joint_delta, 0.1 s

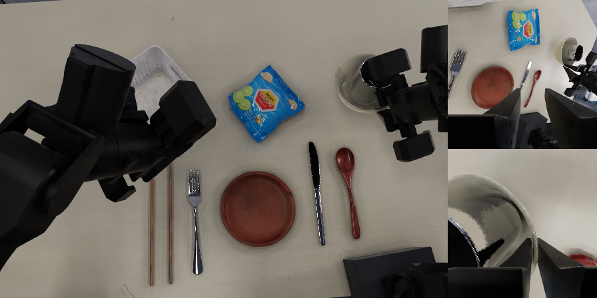R joints -11 95 53 -31 -6 71, 332 -341 95, 31 5 -95, -94 -16 -31, 3. L joints -37 89 87 -55 19 -62, 274 21 272, 21 -58 -79, 26 -74 62, 23. Camera 122 -5 769, 26 -4 -96, -17 -99 0

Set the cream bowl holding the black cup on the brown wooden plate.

R500500500502500500497
